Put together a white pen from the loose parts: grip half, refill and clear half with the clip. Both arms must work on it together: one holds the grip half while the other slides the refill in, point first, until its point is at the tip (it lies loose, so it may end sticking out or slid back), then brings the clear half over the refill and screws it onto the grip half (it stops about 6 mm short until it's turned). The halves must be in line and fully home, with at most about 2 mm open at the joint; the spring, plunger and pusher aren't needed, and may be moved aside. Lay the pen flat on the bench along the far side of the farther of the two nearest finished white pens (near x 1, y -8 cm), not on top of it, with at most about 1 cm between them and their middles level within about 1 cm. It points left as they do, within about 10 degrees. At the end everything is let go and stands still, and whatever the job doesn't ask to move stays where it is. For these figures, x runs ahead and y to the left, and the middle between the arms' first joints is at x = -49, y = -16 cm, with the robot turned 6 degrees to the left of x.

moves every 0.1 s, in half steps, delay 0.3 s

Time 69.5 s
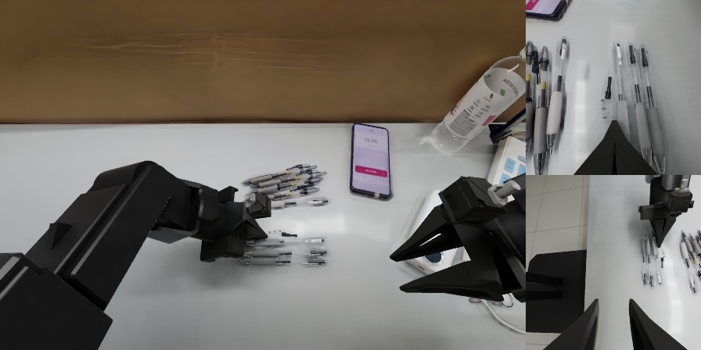C561 R539578265436575485498517599029e630545226 L507621286575566500500500400000e451546231

L502496494
L496500492
L494502494
L496502496
L496502498
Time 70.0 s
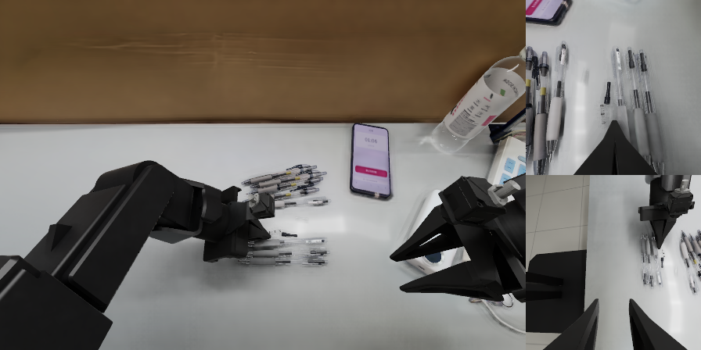C561 R539578265436575485498517599029e630545226 L508620286575566500499501400000e451547230

hold
L496500498
L496500500
hold
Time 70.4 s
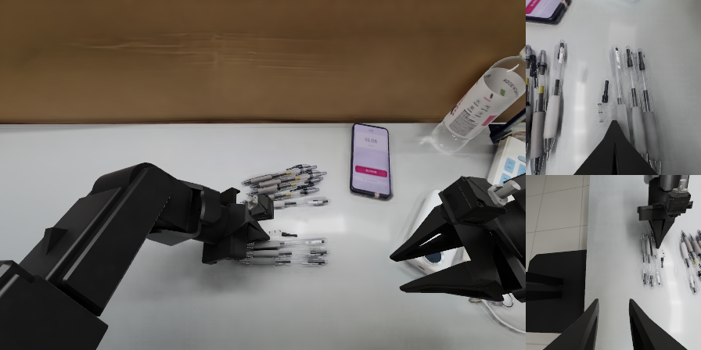C561 R539578265436575485498517599029e630545226 L508620286575566500500500400000e450547230

L496502500
L496502500
L496502500
hold
L498502502
L500500506
L499500510
L499498512
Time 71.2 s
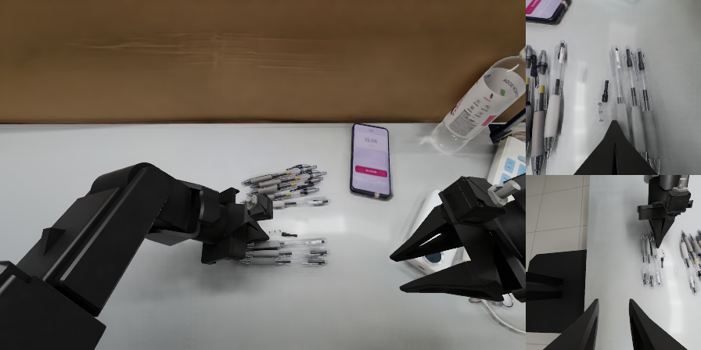C561 R539578265436575485498517599029e630545226 L508620285576565500500500400000e450547229

L507486512502500494500
L523474511503502486500
L528470508501502484500
L530468508501502482500
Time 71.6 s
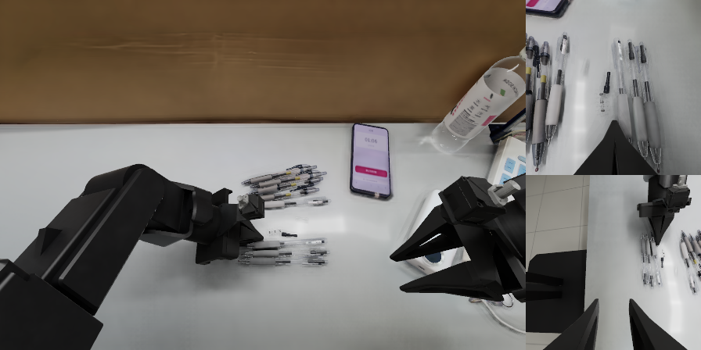C561 R539578265436575485498517599029e630545226 L506620286577564501501499400000e450547230

L518468507503500488500
L506472508
L494450504
L476440505
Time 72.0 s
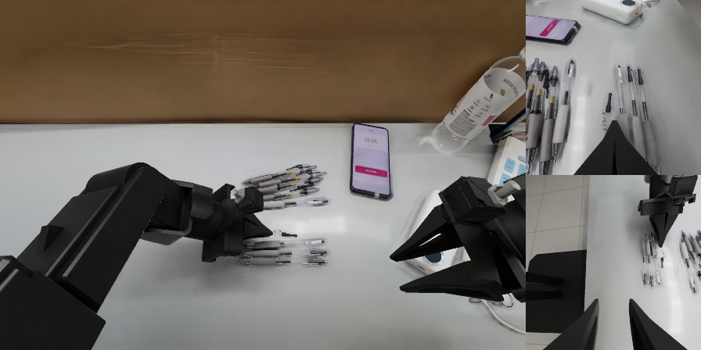C561 R539578265436575485498517599029e630545226 L509616286583555501501499400000e450546230

L449440509
L447446511
L457454510
L475468509
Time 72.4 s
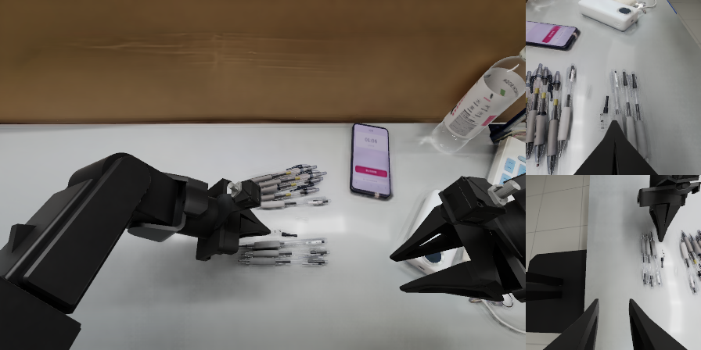C561 R539578265436575485498517599029e630545226 L506610285583555499501498400000e445545228

L480478505
L480480505
L476480507e490470505
L478482507e492470508
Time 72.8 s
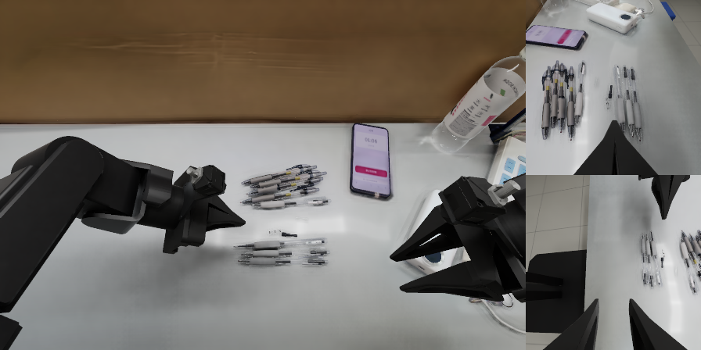C561 R539578265436575485498517599029e630545226 L498604286584554501501499400000e439541227

L482484505
L488486505
L490488503502502500540
L488486505502502502540
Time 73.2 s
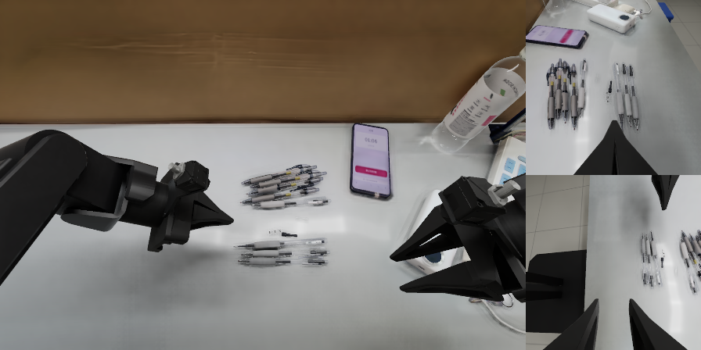C561 R539578265436575485498517599029e630545226 L494602286584554500501499400000e437538227

L484486507502502502530
L490488507504500502509
L494492508
L498490504
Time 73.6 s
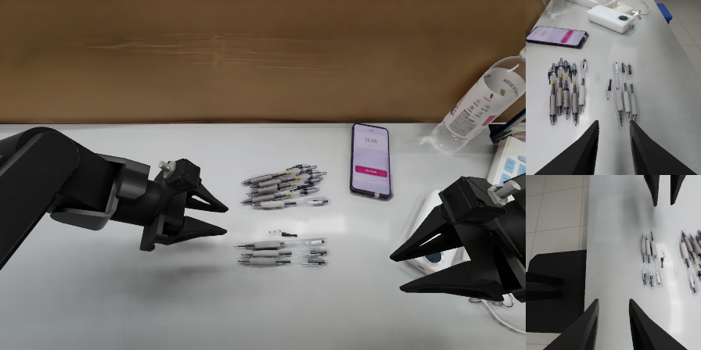C561 R539578265436575485498517599029e630545226 L492601286585553500500499400034e436537227

L504492502
L506492502
L506490504e504490506
L504492502
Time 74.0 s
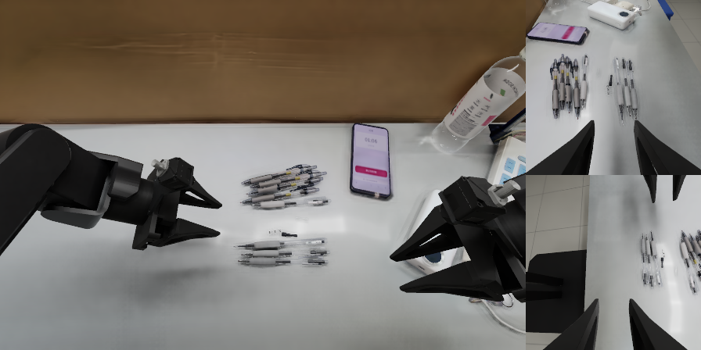C561 R539578265436575485498517599029e630545226 L489601286583555500501499400039e435536227

hold
L498498502
hold
hold
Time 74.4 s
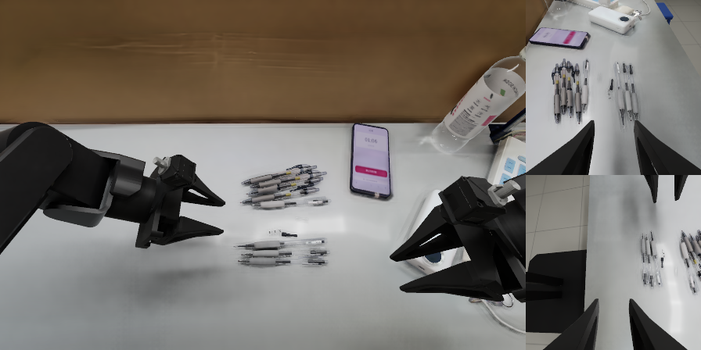C561 R539578265436575485498517599029e630545226 L491600287584554500500500400039e436535227

hold
hold
hold
hold
